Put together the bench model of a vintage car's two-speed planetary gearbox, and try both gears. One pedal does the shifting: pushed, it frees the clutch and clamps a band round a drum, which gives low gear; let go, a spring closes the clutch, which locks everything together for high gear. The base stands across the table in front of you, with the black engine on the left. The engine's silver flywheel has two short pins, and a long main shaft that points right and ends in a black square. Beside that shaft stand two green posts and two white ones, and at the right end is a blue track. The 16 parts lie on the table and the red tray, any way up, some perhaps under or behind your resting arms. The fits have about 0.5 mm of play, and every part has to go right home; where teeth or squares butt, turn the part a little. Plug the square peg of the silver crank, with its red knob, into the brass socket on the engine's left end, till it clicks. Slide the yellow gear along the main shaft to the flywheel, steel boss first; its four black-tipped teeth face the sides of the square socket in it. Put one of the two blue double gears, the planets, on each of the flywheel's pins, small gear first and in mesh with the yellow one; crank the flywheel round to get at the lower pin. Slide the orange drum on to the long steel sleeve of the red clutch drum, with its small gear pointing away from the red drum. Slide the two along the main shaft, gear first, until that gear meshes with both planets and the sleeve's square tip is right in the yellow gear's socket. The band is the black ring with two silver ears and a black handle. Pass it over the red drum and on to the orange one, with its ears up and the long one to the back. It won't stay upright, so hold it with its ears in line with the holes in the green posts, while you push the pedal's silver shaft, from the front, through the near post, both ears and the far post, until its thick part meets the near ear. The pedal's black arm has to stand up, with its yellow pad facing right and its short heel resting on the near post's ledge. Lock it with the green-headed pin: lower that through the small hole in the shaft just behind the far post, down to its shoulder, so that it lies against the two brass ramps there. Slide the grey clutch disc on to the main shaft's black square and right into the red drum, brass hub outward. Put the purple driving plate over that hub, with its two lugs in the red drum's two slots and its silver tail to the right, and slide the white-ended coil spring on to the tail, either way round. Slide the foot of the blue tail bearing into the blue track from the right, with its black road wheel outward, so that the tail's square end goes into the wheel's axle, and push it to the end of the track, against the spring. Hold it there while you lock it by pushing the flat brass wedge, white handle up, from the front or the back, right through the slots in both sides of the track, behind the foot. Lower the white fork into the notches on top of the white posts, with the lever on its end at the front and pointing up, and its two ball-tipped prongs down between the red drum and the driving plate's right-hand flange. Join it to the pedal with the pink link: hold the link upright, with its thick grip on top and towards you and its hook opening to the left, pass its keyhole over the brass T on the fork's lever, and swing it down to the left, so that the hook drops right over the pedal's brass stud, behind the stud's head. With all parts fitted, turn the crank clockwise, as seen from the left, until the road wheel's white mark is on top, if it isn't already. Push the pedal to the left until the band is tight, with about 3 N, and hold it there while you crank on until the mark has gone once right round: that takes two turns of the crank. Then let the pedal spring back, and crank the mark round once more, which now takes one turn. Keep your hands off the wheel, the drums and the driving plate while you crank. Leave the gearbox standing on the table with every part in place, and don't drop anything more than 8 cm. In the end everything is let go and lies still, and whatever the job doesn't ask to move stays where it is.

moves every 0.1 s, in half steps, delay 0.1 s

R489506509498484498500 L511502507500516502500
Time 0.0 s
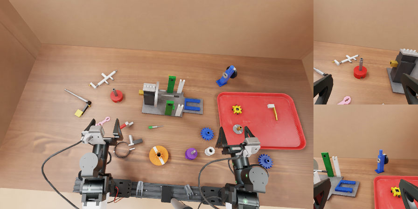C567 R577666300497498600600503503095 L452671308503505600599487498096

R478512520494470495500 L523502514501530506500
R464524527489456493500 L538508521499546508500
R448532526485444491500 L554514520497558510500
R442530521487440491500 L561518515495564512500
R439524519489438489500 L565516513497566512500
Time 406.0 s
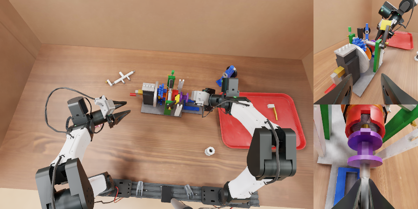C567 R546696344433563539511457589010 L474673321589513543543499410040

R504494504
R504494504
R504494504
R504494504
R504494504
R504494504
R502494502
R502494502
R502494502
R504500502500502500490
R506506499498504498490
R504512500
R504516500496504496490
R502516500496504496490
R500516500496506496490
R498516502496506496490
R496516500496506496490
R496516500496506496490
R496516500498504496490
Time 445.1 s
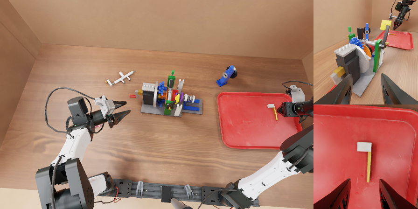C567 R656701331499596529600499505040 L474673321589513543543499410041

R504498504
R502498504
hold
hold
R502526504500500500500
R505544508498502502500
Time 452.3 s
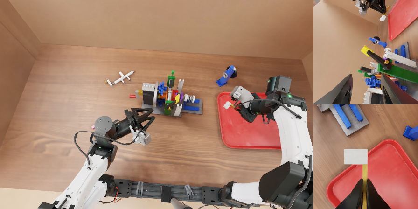C567 R588679324476591534562488578006 L500662311587506549515591461041

R441450491516478499495 L510498499525494512500
R443450489516478499495 L508500499525492514500
R437452487514476499495 L512498497529492516500
R420448485516470499495 L518496495534494517500
R445450491516480499495 L510502499523494512500
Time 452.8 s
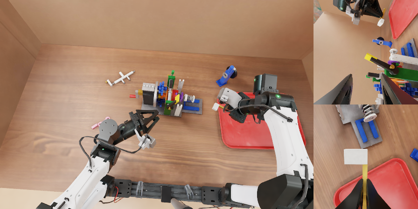C567 R573675322469590531545485588006 L505660309587504548507598480041

R447448490516480499495 L510502499525492512500
R439444491516476499495 L514498497529492514500
R423438490520470498495 L518500495531494515500
R448436500522480498495 L508500501525492512500
R448430502522480500495 L508500501525492514500
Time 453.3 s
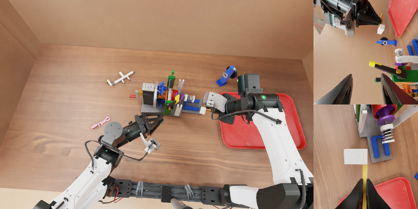C567 R558672318465590526528483595006 L509659307588502548500600497041

R440428501522478500495 L514500499527492514500
R430428498524474500495 L518496496531494515500
R450436500520480500495 L510498501525492512500
R460440501518484498495 L506498503523492510500
R464442505518486498495 L506498503521492510500
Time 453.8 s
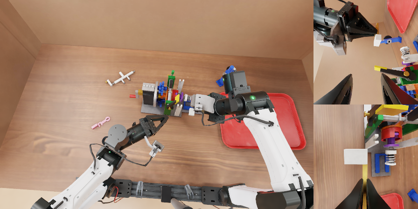C567 R546667316460589525513479597006 L512658305588500548493599513041

R464448505518486498495 L508500503519494510500
R472456506516490499495 L506500503517494509500
R479462508514492499495 L504500506513494507500
R483462509514494499495 L504498506512494505500
R485464509512494499495 L504498506510494505500
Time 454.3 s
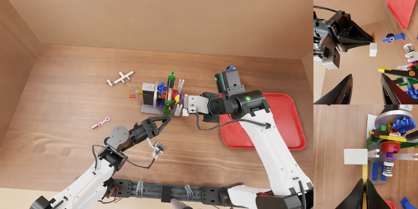C567 R539663315458587524504475597006 L514657304587500549488597521041

R487464509512496499495 L504498506510494505500
R485466509512496499495 L504496506510494503500
R485464509512496499495 L504496506508494503500
R491466511512498499495 L501496506506496503500
R497468512512500499495 L499498506504496502500
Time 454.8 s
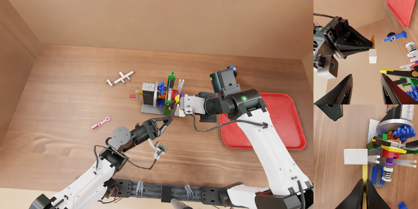C567 R536661314457587523500474597006 L515657304587499549486595526041

R501470512510500499495 L499496506
R501470512510500501495 L499496508
R501470512512500501495 L499496508502494500500
R501470512512502501495 L499496506
R503474510510502501495 L501496506
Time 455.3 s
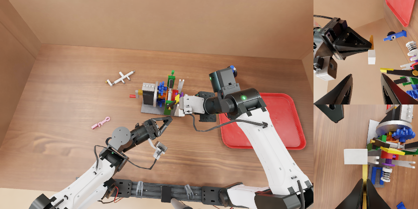C567 R535660315457587524499473596006 L515657304587499550485595527041

R503480508508502501495 L500498502
R502486504 L502496502
R502490502 L502496500
R502490502 L502496500
R502490500 L500496500
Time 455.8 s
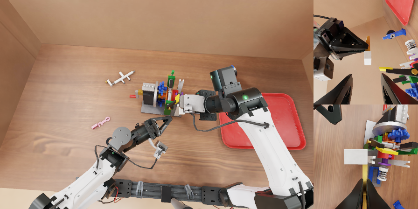C567 R535659316458587526499471596006 L515658305586500551484595527041

R502492500
R500496500
hold
hold
hold
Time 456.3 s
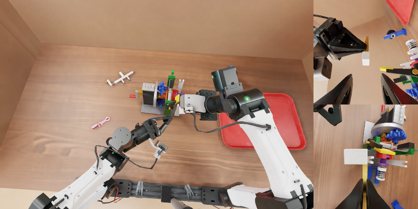C567 R535658316457586528499469595006 L515657305586499551485595528041

L518502500498504502500
L534506501496508504500
L541504509496506504500
L540498517498500502500
L532496523500494502500
L526498526500492502500
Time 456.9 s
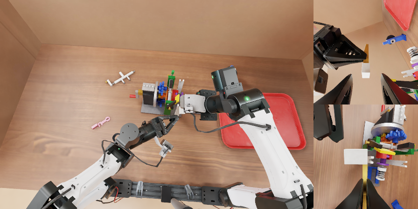C567 R535658316457586528499469595006 L522658306588502547484595526041

L516500521502492502500
L512500519502492502500
L511500517500492502500
L509500515500494500500
L509500513
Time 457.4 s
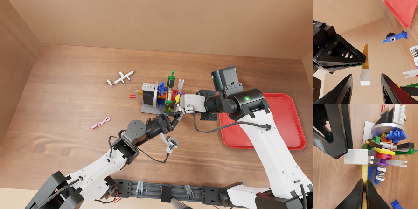C567 R535658316457586528499469595006 L526658310586503551482595526041

L511502513
L515500511
L509496509
L502494506502496498500
L500496504
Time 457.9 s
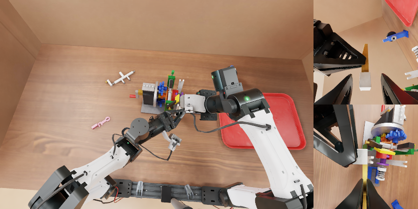C567 R535658316457586528499469595006 L528657312586502552482595526041

hold
L500506502
L502506500
L502506500
L502506500
